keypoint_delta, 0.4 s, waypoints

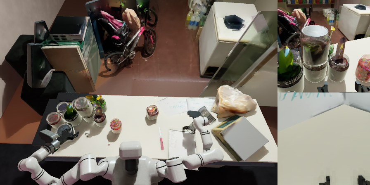R 424 1281 494, 2 98 21, 99 1 -11, 62. L -435 1064 395, 35 58 74, 92 -5 -40, 62. Camera 1302, 1 83 56, 100 -1 0

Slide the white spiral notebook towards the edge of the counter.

R502501494498501499507500497
